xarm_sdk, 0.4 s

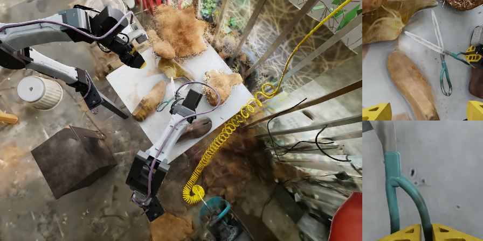R 352 -64 60, 12 28 -95, 92 -39 0, 7. L 295 169 240, 45 -42 -79, 0 -88 47, 57. Camera 236 -235 912, 10 16 -98, 85 -53 0
right.set_servo_cartesian([352.0, -64.3, 60.4, 179.8, -17.7, 67.4])
right.set_gripper_position(64)
left.set_servo_cartesian([295.3, 169.0, 240.3, 149.3, -23.4, 13.3])
left.set_gripper_position(510)

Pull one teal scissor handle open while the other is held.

right.set_servo_cartesian([347.7, -61.9, 20.3, 180.3, -15.8, 68.8])
right.set_gripper_position(0)
left.set_servo_cartesian([296.1, 171.6, 235.5, 150.3, -22.6, 13.0])
left.set_gripper_position(513)
